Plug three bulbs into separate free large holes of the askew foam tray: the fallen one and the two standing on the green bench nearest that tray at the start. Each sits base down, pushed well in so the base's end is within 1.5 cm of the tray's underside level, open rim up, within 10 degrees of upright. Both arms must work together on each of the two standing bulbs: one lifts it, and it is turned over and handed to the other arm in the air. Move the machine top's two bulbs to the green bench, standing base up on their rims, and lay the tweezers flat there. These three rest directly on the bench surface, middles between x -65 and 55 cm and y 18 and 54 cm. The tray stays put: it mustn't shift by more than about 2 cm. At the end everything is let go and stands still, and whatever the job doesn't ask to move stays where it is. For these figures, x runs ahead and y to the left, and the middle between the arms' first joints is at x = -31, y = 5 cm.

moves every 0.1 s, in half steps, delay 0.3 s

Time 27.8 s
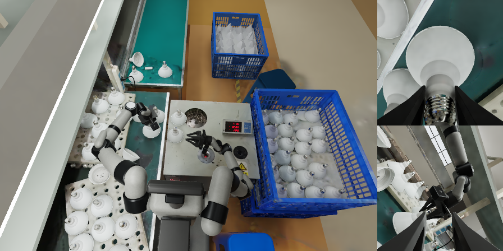C559 R501765387402478504521413545028e571764314 L443791423500600500417500444031e410716344

L550512490508508462490e481530483
L557506483510508455490e479534479
L563498479513508447490e475536473
L563488473513508443490e472538467
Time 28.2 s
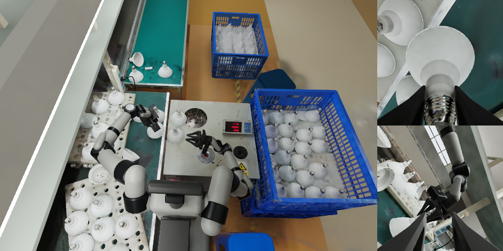C559 R501765387402478504521413545028e571764314 L449792422515599504417515447031e408719343

L556478467513506441490e472540465
L554464461515506437490e472538459
L548454456513504435490e474538457
L536444452513504435490e474534457
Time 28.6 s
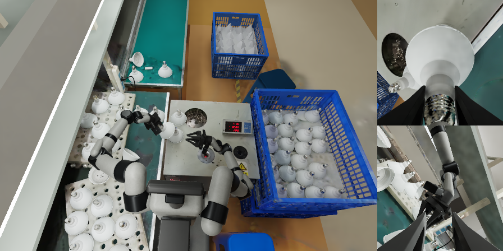C559 R501765387402478504521413545028e571764314 L462790419551585511427550454031e404726338

L525436447511504437490e476530455
L513430443509504439490e478528455
L505428444509502441490e480524455
L497432442507502444490e482520459
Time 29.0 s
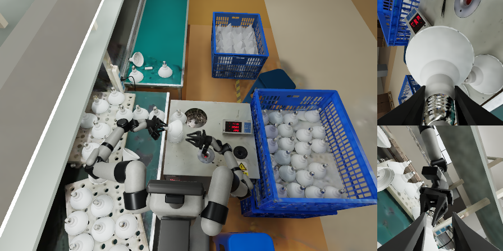C559 R501765387402478504521413545028e571764314 L472779411583553517456582462031e399734330

L491436442505504448490e484516463
L486442451504504456490e486514467
L484446457502502462490e489510471
L484456463500502468490e491506476
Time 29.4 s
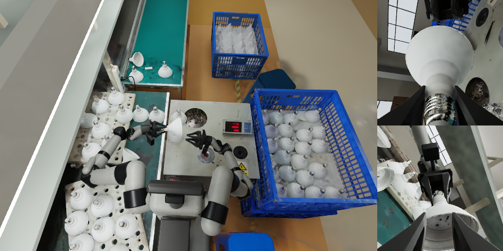C559 R501765387402478504521413545028e571764314 L473765400597514518492595468031e395738322

L488470469501502476490e493504482
L493482480501502486490e498502490
L498490490502502494490e498502496
L498494496
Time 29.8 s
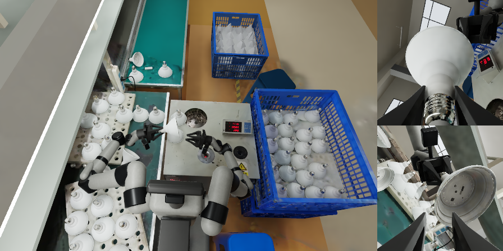C559 R501765387402478504521413545028e571764314 L470755393598489517515594470031e393740316

L498494496
L500494496
L500496496
L500496496
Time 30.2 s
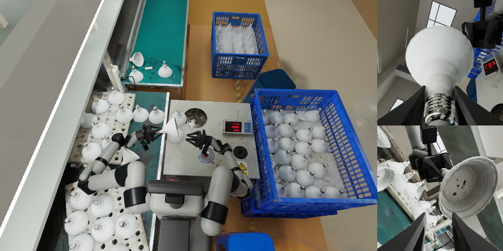C559 R501765387402478504521413545028e571764314 L469754392598486517519593470031e393740315

hold
hold
hold
hold
R478494503
